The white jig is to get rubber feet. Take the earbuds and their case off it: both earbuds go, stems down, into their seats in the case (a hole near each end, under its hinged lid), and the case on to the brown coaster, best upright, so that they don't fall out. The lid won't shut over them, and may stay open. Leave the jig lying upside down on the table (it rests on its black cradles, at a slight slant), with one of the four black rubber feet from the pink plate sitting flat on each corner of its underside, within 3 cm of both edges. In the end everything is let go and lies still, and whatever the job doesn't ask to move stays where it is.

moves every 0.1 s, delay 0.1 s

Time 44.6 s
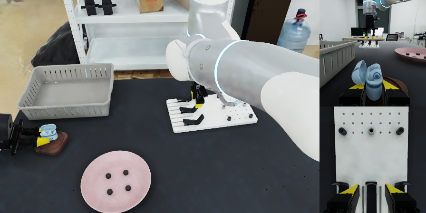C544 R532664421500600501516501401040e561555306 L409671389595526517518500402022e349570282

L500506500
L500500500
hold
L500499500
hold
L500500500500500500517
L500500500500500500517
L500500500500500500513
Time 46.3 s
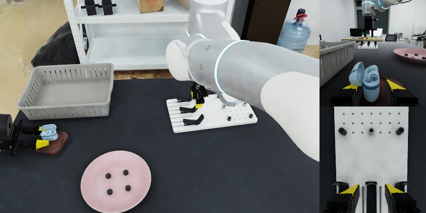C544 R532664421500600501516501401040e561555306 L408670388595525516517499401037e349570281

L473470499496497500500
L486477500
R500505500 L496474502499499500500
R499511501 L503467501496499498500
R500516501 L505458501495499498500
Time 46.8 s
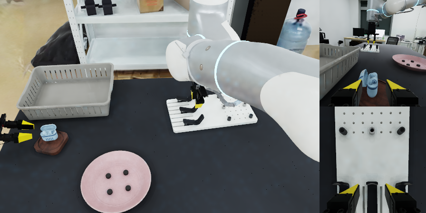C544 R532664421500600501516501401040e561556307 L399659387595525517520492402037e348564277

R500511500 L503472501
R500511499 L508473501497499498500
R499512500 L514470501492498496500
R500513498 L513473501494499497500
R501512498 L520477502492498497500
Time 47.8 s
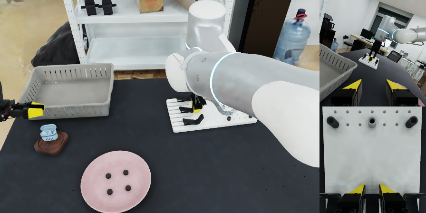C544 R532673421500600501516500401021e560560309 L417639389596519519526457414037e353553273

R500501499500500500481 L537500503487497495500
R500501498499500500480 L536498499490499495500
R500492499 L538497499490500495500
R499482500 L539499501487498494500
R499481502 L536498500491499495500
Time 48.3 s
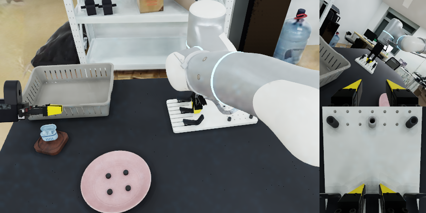C544 R532672420500600498516498401021e560559308 L430640391596516523528437428037e355553276

R496475500502498501490 L539498499490499495500
R495473495501497501490 L540498502487498495500
R495478494 L536497499491500496500
R493478492500496502490 L538497499491499495500
R492477487500495503490 L539498502487497494500
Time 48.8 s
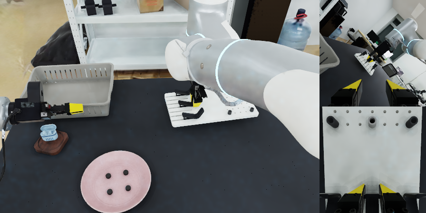C544 R530662418498600499521499402021e562553305 L444641393596514525526422443037e358553280

R493478490500496503490 L537498497490500495500
R492477490500496502490 L540497497490500495496
R491476487500495502490 L539498502487497495500
R492479489500496502490 L537497498490499495500
R492477489500496503490 L540496497490500495500
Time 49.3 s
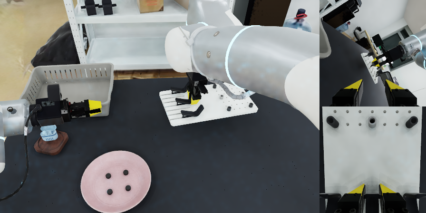C544 R526653412495600498527500404021e565546301 L458641394595512528522410462034e361553284

R492476486500494503490 L540498501487498495500
R493479489500496502490 L537497499491500495500
R495487495 L540495498491500495500
R499496499 L539499501487497495500
L537496498491499495500
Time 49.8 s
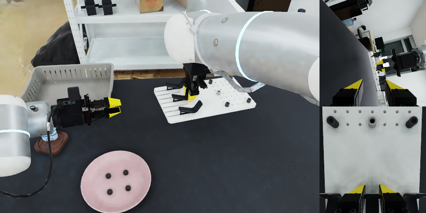C544 R523646408492600497533500406021e567541297 L473642396594510532516402486034e366554291

L540495498492500495500
R500498501 L537499501489499496500
R500498501 L537498500491500496500
R500498501 L532498503497500497500
L525501505
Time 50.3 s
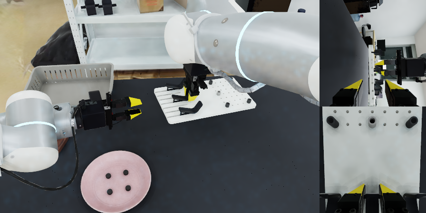C544 R523646408492600497533500406021e567541297 L488643396594509533509400500034e372556297

L520502505499501499500
L517501504
L513500504
L512500503
L510500502
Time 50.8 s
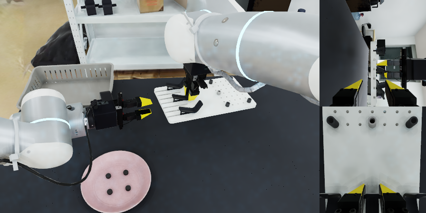C544 R523645408492600497533500406021e567541297 L494644397594509533509400502034e375559301

L509499502499500500500
L508499502
L509498502
L509499502
L507499501
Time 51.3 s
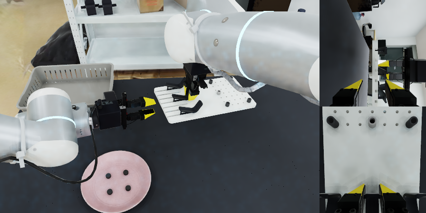C544 R523645408492600497533500406021e567541297 L497645398594510533509400503034e376559303

L505498501
L504497501
L503497501
L503497500
L503498500
L502498500
hold
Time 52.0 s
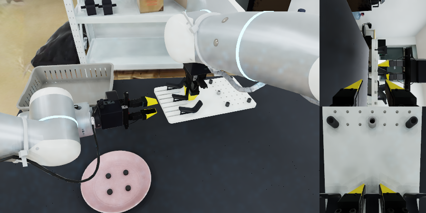C544 R523645408492600497533500406021e567541297 L498645398594509533509400502034e377560304

hold
hold
L509501504
L517503507
L523502507
L523502506500501499500
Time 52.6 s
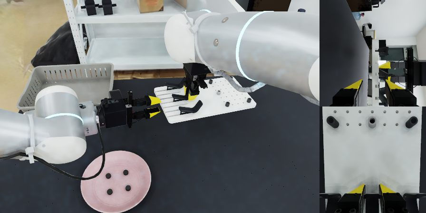C544 R523645408492600497533500406021e567541297 L503646400594510533509400503034e380561306

L519501505
L514501504
L508500502501501500466
L503500501501501500466
L500501501500500500481
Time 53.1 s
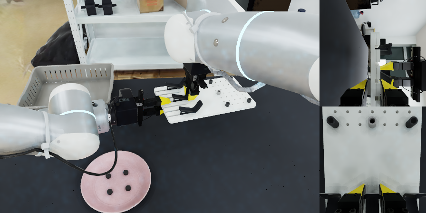C544 R523645408492600497533500406021e567541297 L509646402594509532509400502016e383564309

L500501500500500500490
L500501500500500500490
L499501500500500500490
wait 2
R500500500500500500515
R500500500500500500515
R500500500500500500511
hold
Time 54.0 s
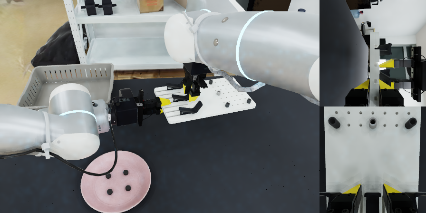C544 R523645408492600498533500406034e567540297 L509646402594509532509400502011e384564309

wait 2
R501486500
R501471500501500498500
R499469503502500498500
R498467503502499498500
R501466501502500497500
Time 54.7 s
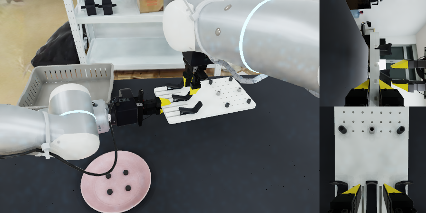C544 R523636407494600498533500406034e568538295 L509646402594509532509400502011e384564309

R500471503502500498500
R499469503502500498500 L500500500492499497490
R500466502502500497500 L500500500485498495490
R499470503502500498500 L501500500489499496490
R498483503 L501499500481498493490
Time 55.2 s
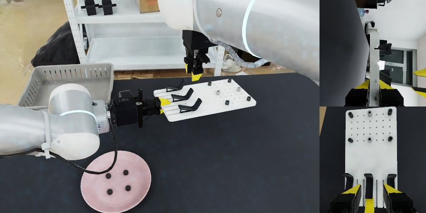C544 R524622407499600499533500406034e567536292 L508647402594509532504401515011e383564309

R501496502 L501499500469497489490
R502501501 L501500500463497487490
R502501501 L501500499458497486490
L500501499456496485490
L501501499456496485490
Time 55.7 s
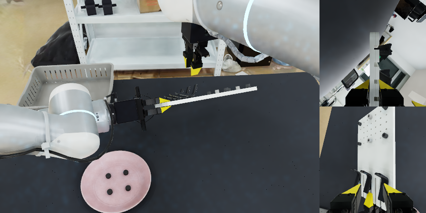C544 R523619408499600500533500406034e567535292 L508646402594508532481435574011e383564309

L501501499455496485490
L501500499455496485490
L502500498455496484490
L502500498455496484490
L501501498455496485490
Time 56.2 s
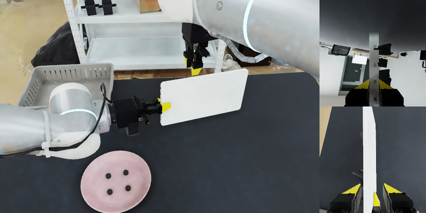C544 R524619408500600500533500406034e567536292 L509646402594508532467525591011e383565310

L501501499455496485490
L501500499456496485490
L501500499458496485490
L501500498463497487490
L501500498466498488490
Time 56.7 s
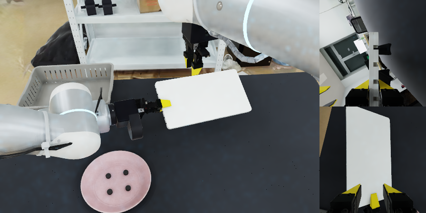C544 R524619408500600500533500406034e567536292 L509646403594509532482594528011e382565310

L500500499474498491490
L500501499481498494490
L501512499489499499490
L502521498497500503490
L502522498498500504490
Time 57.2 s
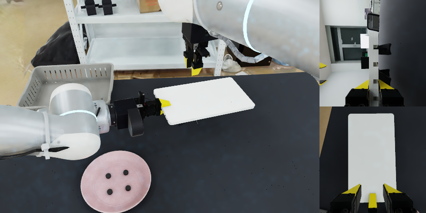C544 R524619408500600500533500406034e567536292 L508648403594510532490599498011e382566310

L502520499498500503490
L502516500499499503490
L502514500
L503510499499500502490
L502509500
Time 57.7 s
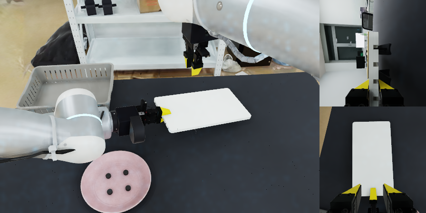C544 R524619408500600500533500406034e567536292 L509656402593516533485599496011e384569312

L502508500
L502507500
L501507500
L500507500
L499507500
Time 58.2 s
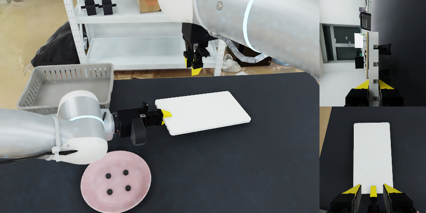C544 R524619408500600500533500406034e567536292 L509659402593516533484599495011e385570313

L500506500
L500504500
L500502500
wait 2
L500501500499500501514
L500501500499500501506
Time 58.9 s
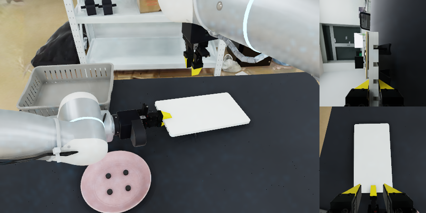C544 R524619408500600500533500406034e567536292 L509661402593517533484599495012e385571314

hold
hold
hold
hold
hold
L500500499500500500514
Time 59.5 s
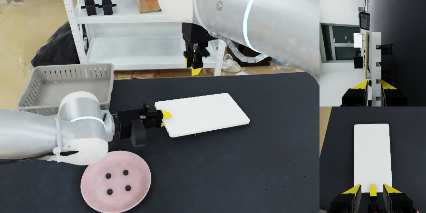C544 R524619408500600500533500406034e567536292 L509661402593518533483598495018e386571314

L500500499500500500514
L500500500500500500508
hold
hold
hold
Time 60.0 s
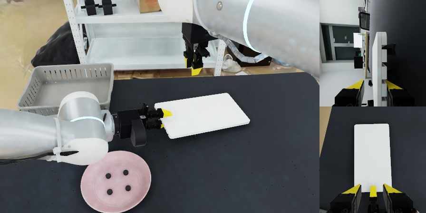C544 R524619408500600500533500406034e567536292 L509661402593518533483598495030e386571314

L500500499500500500516
L500500500500500500516
L500500500500500500509
hold
hold
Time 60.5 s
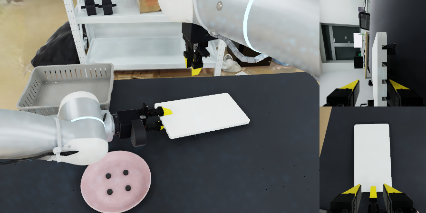C544 R524619408500600500533500406034e567536292 L509661402593518533483598495046e385570313

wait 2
L486497495
L472494490
L466495491
R491508491 L466489495
R483516483 L471478497
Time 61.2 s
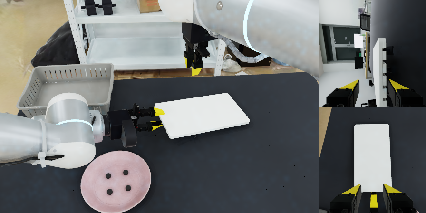C544 R523619408500600501533501405034e567535291 L501658399593517532483598495046e380566309

R478521475 L472472499
R478522474 L472471500
R478522474 L473470499
R478522475 L473469500
R486514483 L482481500
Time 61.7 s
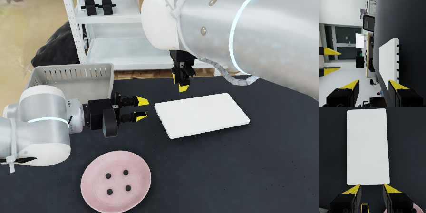C544 R514628399499600501532501405034e563533286 L489644399593518532484598494046e374557299

R486514483 L482481500
R482516481 L480477498
R479521475 L474471500
R486515482 L481482501
R486515483 L479484501
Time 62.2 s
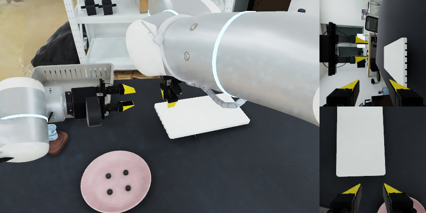C544 R506636390500600501533501405034e559532283 L480633399593518532483598494046e370550290

R482517481 L475482500
R478521475 L467479503
R478522474 L462483506
R478521475 L459486508
R479522475 L456489509
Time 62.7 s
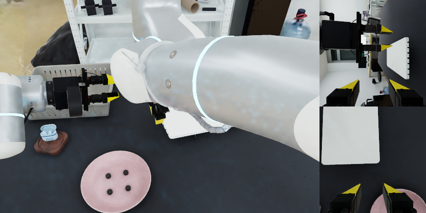C544 R497644382499600501532501405034e553533279 L469624399594517531484599495046e366546283

R479522475 L454491509
R479522475 L454491509
R479521475 L454491509
R487513483 L468495508
R487514483 L468495508
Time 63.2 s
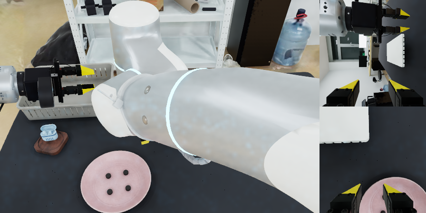C544 R487653371500600500533501405034e547535276 L452619402593517532483598495046e363544276

R482517482 L467493505
R481521477 L459492508
R487515483 L466495507
R490512487 L472496506
R490511489 L477496504
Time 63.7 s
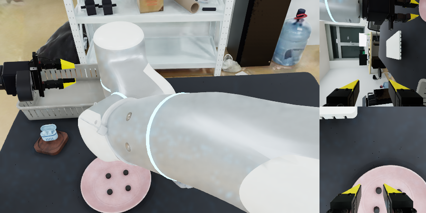C544 R480660364500600501533501405034e542537273 L439615403593517531483598495046e361543273

R490512488 L477496505
R492511490 L479497504
R494509492 L483498503
R495507493 L486499502
R496505494 L488499502
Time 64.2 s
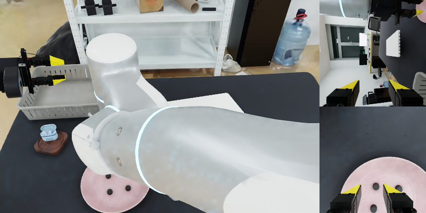C544 R476665361500600500533500406034e539538272 L432613405593517532483598495046e360543272

R496504495 L489499502
R496504495 L489499502
R496504495 L490500501
R496504495 L490500501
R497504495 L491500501
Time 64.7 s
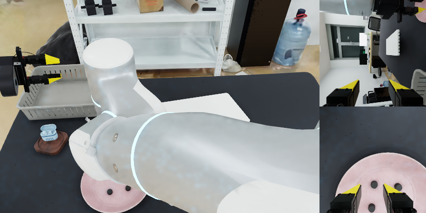C544 R475666359500600500533500406034e538539272 L429612405593517532483598495046e360543271

R498502496 L493500501
R499501497 L494500501
R499501498 L496501500
R499501498 L496501500
L496501500
L496501500
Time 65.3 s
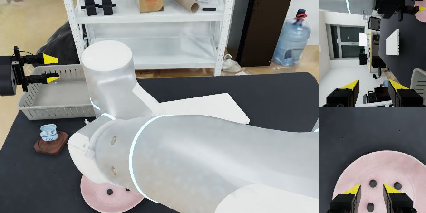C544 R474667358500600500533500406034e538539272 L428612405593518532483598495046e360543271

L497501500
L498500500
hold
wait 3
R500506500
R500511500
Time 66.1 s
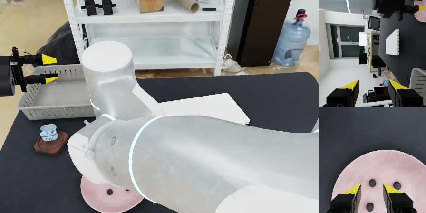C544 R474667358500600500533501406034e537540272 L427612405593518533483598495046e360543271

R501516499
R502517499
R502515500
R501513500
R501507500500500500475
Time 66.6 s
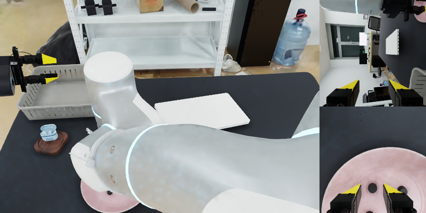C544 R474674358500600500533501406034e535542273 L427612405593518533483598495046e360543271

R501503500500500500475
R500500500500499500488
R500500501500499500495
R500500501500500500495
hold
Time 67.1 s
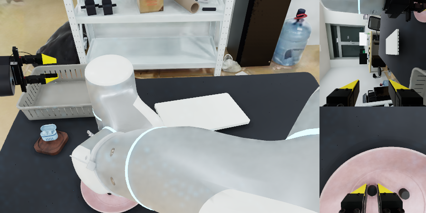C544 R474675358500600500533501406015e535542273 L427612405593518533483598495046e360543271

R506480505500500500504
R512461509
R519450520
R525452525
R532461527
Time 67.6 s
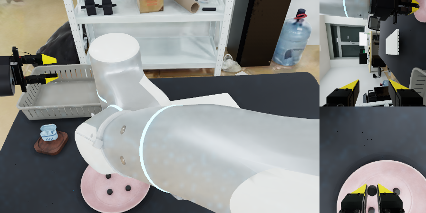C544 R480662362500600500534500406015e542537273 L427612405593518533483598495046e360543271

R534467529500501502500
R534479527499501504500
R533489526499501505500
R531495523498501504500
R531498522498501504500
